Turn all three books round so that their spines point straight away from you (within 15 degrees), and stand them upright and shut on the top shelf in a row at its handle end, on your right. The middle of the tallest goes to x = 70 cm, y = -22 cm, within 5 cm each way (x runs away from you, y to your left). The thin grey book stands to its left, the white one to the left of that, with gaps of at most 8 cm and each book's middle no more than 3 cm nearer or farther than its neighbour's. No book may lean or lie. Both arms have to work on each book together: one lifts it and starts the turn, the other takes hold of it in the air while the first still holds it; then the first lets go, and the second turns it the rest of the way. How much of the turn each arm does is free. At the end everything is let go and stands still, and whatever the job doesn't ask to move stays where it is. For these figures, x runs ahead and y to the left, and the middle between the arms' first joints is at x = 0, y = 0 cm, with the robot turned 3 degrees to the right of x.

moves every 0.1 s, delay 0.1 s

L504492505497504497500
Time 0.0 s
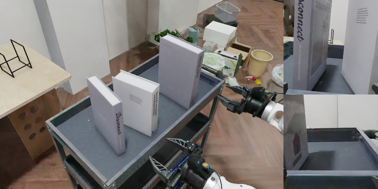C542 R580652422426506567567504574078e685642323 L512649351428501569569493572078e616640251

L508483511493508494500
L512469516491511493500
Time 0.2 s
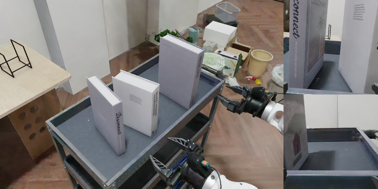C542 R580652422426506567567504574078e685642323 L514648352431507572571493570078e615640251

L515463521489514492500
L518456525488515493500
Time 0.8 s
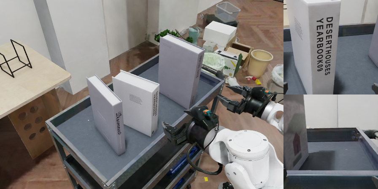C542 R580652422426506567567504574078e685642323 L525627367456536582587494549078e592643259

L521480525492504500500e409471494
L530476535491503501500e421470522
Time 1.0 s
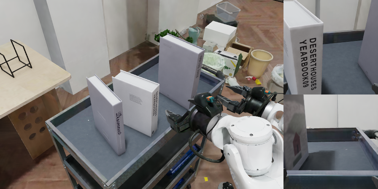C542 R580652422426506567567504574078e685642323 L528622371459538583588493547078e579640258

L537476544495499503500e456482547
L540476548500496505500e488493561
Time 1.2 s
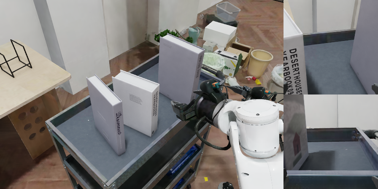C542 R580652422426506567567504574078e685642323 L532618377458541581588495548078e568637263

L544481549506493506500
L538488544508489507500
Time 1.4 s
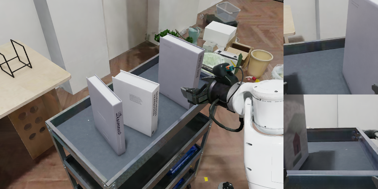C542 R580652422426506567567504574078e685642323 L540613387452537579585498552078e566636275

L537495541507489507500e516496544
L533496537507489507500e517494541
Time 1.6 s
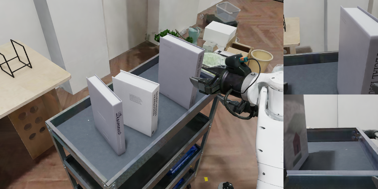C542 R580652422426506567567504574078e685642323 L547610395443530576580498560078e571636285

L526497531506491508500
L523499525505492506500
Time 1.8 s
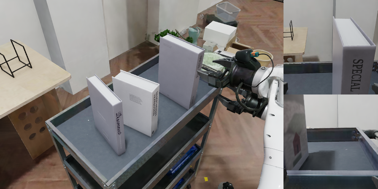C542 R580652422426506567567504574078e685642323 L553609402435522573575499567078e574635292

L511501513502495503500
L505501505e509501504
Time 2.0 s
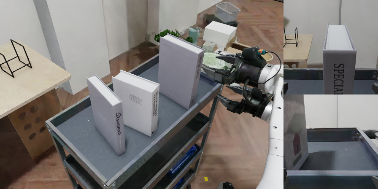C542 R580652422426506567567504574078e685642323 L557609406431518570571499570078e577634297

Le506502499
hold
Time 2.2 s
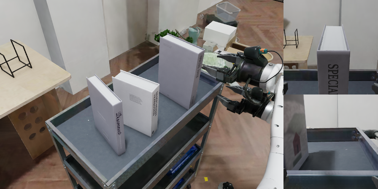C542 R580652422426506567567504574078e685642323 L557608407430517570571500571078e579634298

hold
hold
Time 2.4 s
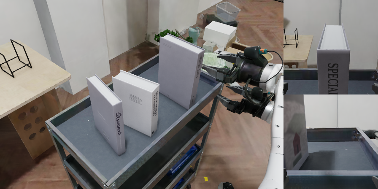C542 R580652422426506567567504574078e685642323 L557609407430517570571500571078e579634298

hold
R500498499500498500500 L494503507
R500496499500497500500 L489505515
R501493499500495499500 L479507523
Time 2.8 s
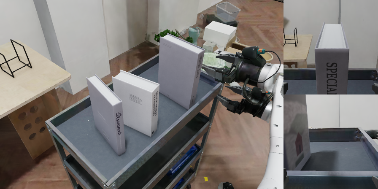C542 R580652422425506565566505575078e685642324 L556610409431518570571500571078e579633299

R501492498500493499500 L473509528500500501500
R501489497501491499500 L469509528e495490513
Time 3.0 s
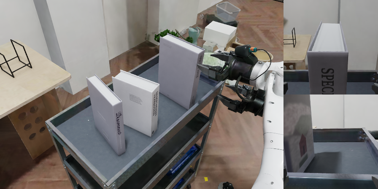C542 R580651421422506562562505578078e687642325 L552611414431517570571500570078e577632301

R501488497500490499500 L470509527e497490514
R501486497500490499500 L477508521
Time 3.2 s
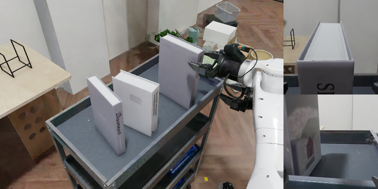C542 R579649420418507556557505582078e689642327 L546613420431517570571500570078e576629304

R501484496501489499500 L482505515
R500482495501487499500 L489502510500500500487
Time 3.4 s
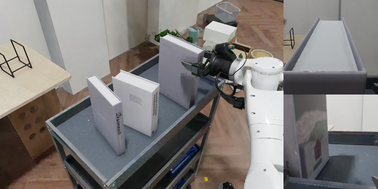C542 R579646419413508550550505586078e692641330 L541615424431517570571500570078e575628306

R500481496501487499500 L493500506500500500487
R500479496502486499500 L497499503500500500460
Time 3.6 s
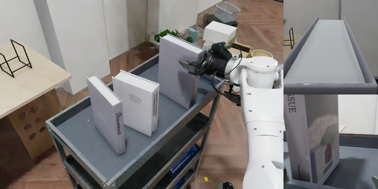C542 R579643417409508541541505591078e694641334 L539616426431518570571501570069e574627307

R499479495502486499500 L499499501500500500460
R499479495502486498500 L500499500500500500460
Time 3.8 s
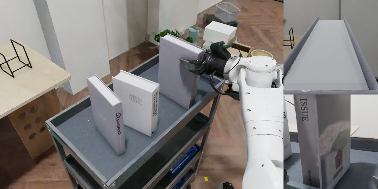C542 R579639416405508531531504595078e696640339 L539616426431518570571501570046e574626307

R498478494501485498500 L500499500500500500461
R498476494501484499500 L500494500501500500461
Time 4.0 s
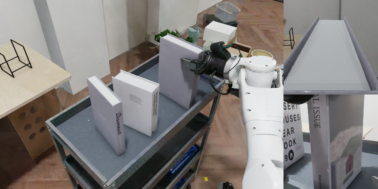C542 R578635414403509520521504598078e697639345 L539616426431518570571501570041e574626307

R499477495502485499500 L500490500500500500461
R499478495502485498500 L496482500500505500490
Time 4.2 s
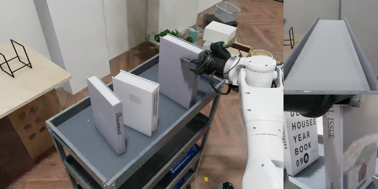C542 R578630412401510508509504600078e698637351 L539616426431518570571501570041e574626307

R498477494502485498500 L493475499502510501490
R497476494502485499500 L487470494502514501490
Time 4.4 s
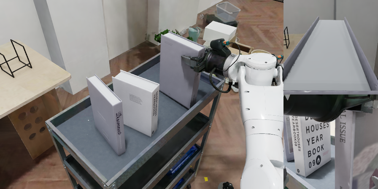C542 R578626410401511497498503600078e698635358 L539613426435519574575501566041e572626306

R496477492501485499500 L487470492501517501490
R496478492501485499500 L487467485502520501490
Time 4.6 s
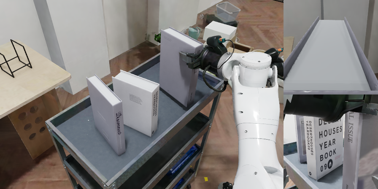C542 R577621408402512486486503599078e697633364 L537609426444519581582501557041e565625302

R496477492502485499500 L489469480502522501490
R496478493502486499500 L493473473502522501490
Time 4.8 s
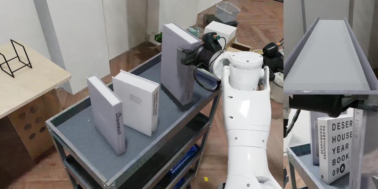C542 R576617405404512475475503597078e695630370 L535604423459519589591500542041e557623295

R496477493502486499500 L496476469502523501490
R496478493502486499500 L501482464501523501490
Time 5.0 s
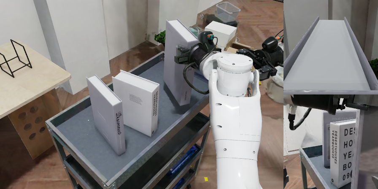C542 R575613403407513465465502594078e693627376 L535600417475519595597499525041e549621285

R496478493502487499500 L502485460502522502490
R496479493501488499500 L506490458502523502490
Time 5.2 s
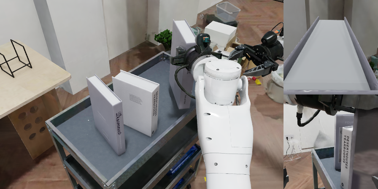C542 R575609401412514455455501589078e689624381 L536597410493518598600499508041e543617275

R496479493501488500500 L507496456500523501490
R496481494501489500500 L508498455500523501490
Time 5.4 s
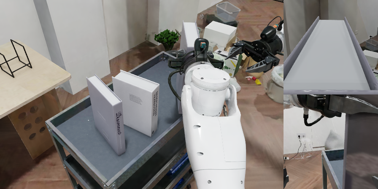C542 R574605399416515448447501585078e686622386 L538596401511518598599500489041e539612265

R496481494501489500500e489478521 L509500456501523500490
R496483493501490500500e491477520 L509503458500522500490e498488476
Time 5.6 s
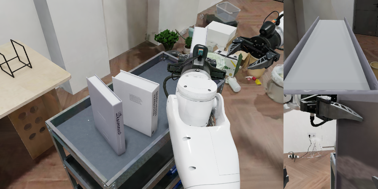C542 R573601397421515441440501580078e683618389 L541595392528517594596500471041e537608257

R497486496502492499500 L509504460500522500490e499491484
R497487496501493499500 L507503465501520500490
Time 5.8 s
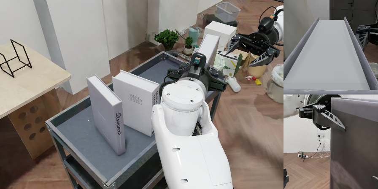C542 R573598396425516435435501576078e681614393 L545596383545518588589500454041e537605252

R496488495501493500500 L506505469500518501490
R496491495501494500500e496483511 L506504476500515501490
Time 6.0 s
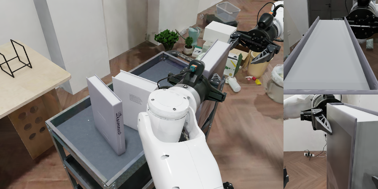C542 R573596395429517432431501572078e678612395 L547597375558517580581500442041e536603251

R497493496501496500500e500482511 L505503481500511500490
R500498502 L502501490500505500490
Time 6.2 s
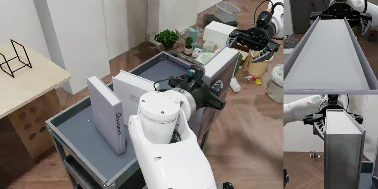C542 R572594393432517428428500569078e677609397 L548598370566518573575500433041e536602251

R500499502 L499500498
hold
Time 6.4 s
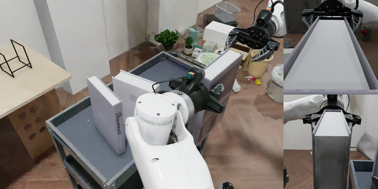C542 R572594393432518428427500569078e677607398 L548598369567518572573500432041e535602251

hold
hold
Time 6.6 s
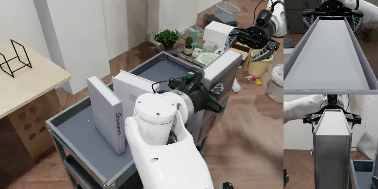C542 R572594393432518428427500569078e677607398 L548598369567518572573500432041e535602251

hold
R494501495
R488503489
R479505479
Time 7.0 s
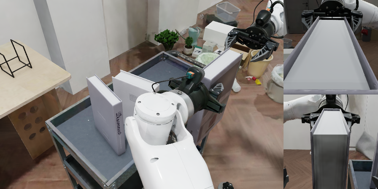C542 R570594393432518429428500569078e676608398 L548598369567518572573500432041e535602251

R474507473e489502499
R474507469e489502499
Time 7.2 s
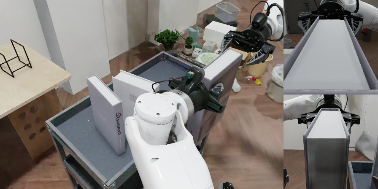C542 R565595389432518429428500569078e674608398 L548598369567518572573500432041e535602251

R477506471
R482504477
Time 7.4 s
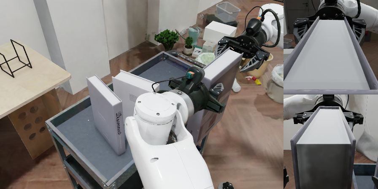C542 R560597383432518429428500569078e672609397 L548598369567518572573500432041e535602251

R486503481499498501500
R491502488499499501486
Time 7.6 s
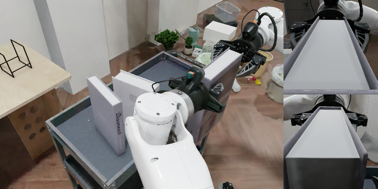C542 R557597379432517429427500569078e670610397 L548598369567518572573500432041e535602251

R494502492500499500486
R497502496500500500460
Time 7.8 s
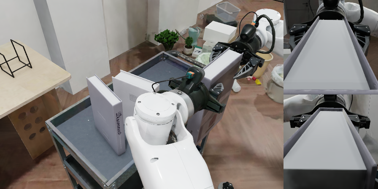C542 R555597377433517428427500568069e669611396 L548598369567518572573500432041e535602251

R498501498500500500460
R500501499500500500460e501497502
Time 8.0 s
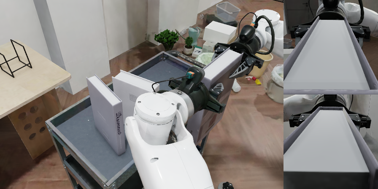C542 R555598377433517428427500568047e668611396 L548598369567518572573500432041e535602251

R499500500500500500460
R499500500500500500460
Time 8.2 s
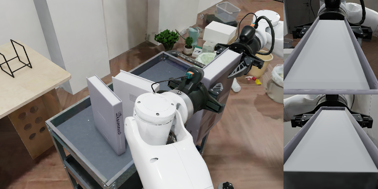C542 R555598376433517428427500568042e669611396 L548598369567518572573500432041e535602251

R499500500500500500460
hold
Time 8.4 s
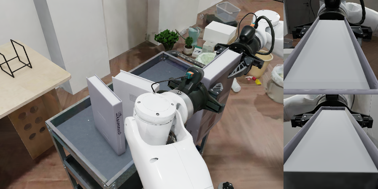C542 R555598376433517428427500568042e669610396 L548598369567518572573500432041e535602251

hold
L502500499500501500521
L502500499500501500521
L501500500500501500517
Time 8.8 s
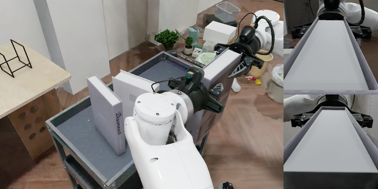C542 R555598377433517428427500568042e669610396 L548598369568518572573500431050e535602251

L498502501
L498502501
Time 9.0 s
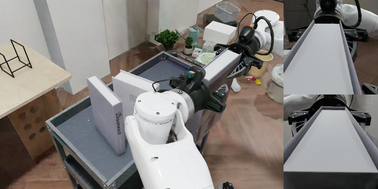C542 R555598377433517428427500568042e669610396 L549598369568517571572500431060e535602251

L499502500
hold
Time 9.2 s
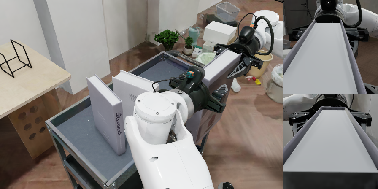C542 R555598377433517428427500568042e669610396 L549598369568517571572500431060e535602251

R506499506 L495501496
R511499512 L491501491
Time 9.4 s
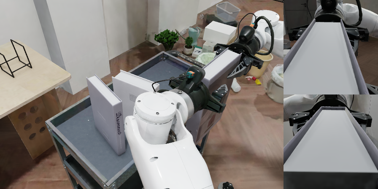C542 R555598376433517428427500568042e669610397 L548598369568518571572500431060e535602251

R519500523 L485501485500499500518
R525500529 L482499482501499500518
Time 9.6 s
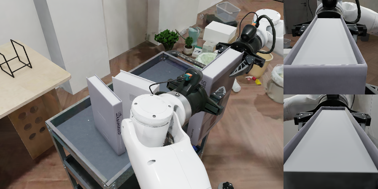C542 R558598379434517427426500567042e671609397 L546598366568518571572500431064e535601249

R521500536500507499490 L479501482500497500510
R515499539500512499490 L479502484500495500500
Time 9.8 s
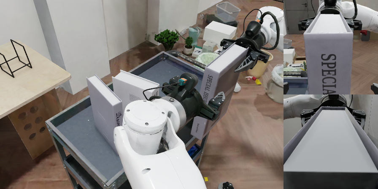C542 R562597385432516428427500569042e674608398 L542598363567518572573501432077e536600247

R510499541500517499490 L478504486500492500500
R506498542500520500490e530495498 L477505488500490499500
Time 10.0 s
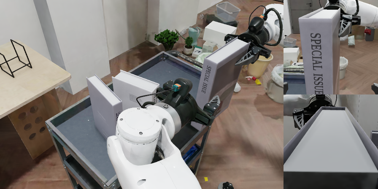C542 R564597393425517435435500576042e679607398 L538599360564518575576501435077e536598243

R503498542501522500490e528496496 L478506490500489500500
R500499544501524499490 L477507491500487500500
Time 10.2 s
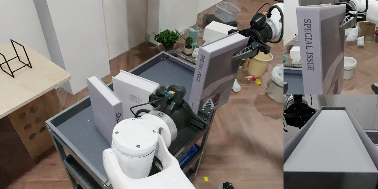C542 R565596402416516448447500585042e684607397 L533600358558517580581500441077e537597239

R496499544500524499490 L477508492500485500500
R493500543500524499490 L478509494499484500500
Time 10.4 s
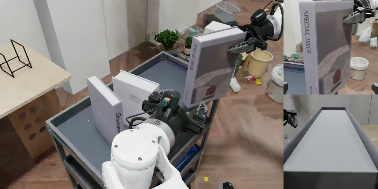C542 R564596412408517464464500593042e688607396 L528601356549517585587501450077e539595234

R491500542500524500490 L479510495499484500500
R489501541500523500490 L479510495500483500500
